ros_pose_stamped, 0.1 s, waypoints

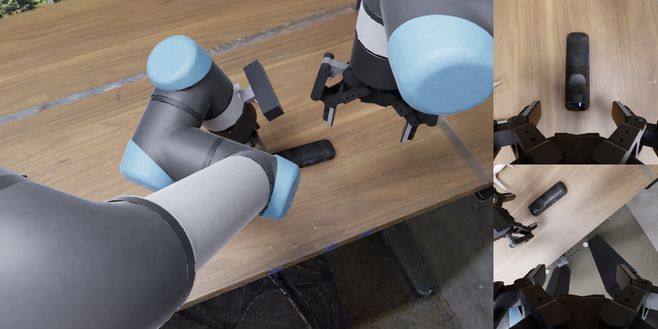R 320 -245 296, -4 1 -100, -65 -76 2, 85. L 476 -177 66, -4 -42 -90, -100 9 0, 85. Camera 2 58 879, 48 -21 -85, -40 -92 0
right_pose: {position: {x: 0.3203, y: -0.2449, z: 0.2961}, orientation: {x: 0.938, y: -0.346, z: -0.020, w: 0.004}}
right_gripper: {position: 0.0850}
left_pose: {position: {x: 0.4756, y: -0.1768, z: 0.0665}, orientation: {x: 0.659, y: -0.719, z: 0.147, w: 0.162}}
left_gripper: {position: 0.0850}

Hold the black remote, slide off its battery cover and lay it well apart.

right_pose: {position: {x: 0.3423, y: -0.2527, z: 0.2769}, orientation: {x: 0.920, y: -0.391, z: -0.019, w: 0.004}}
left_pose: {position: {x: 0.4747, y: -0.1766, z: 0.0646}, orientation: {x: 0.656, y: -0.722, z: 0.146, w: 0.163}}
